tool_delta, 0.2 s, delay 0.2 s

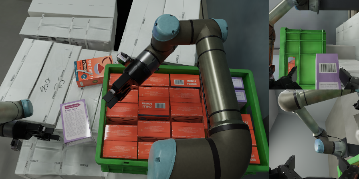R -89 710 346, -68 16 -72, -1 97 23, 88. L -334 1010 347, 99 0 -14, 0 100 1, 84. Camera 1061, 0 87 49, 100 0 0

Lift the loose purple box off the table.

R517505509505508507500 L500521519500501499499
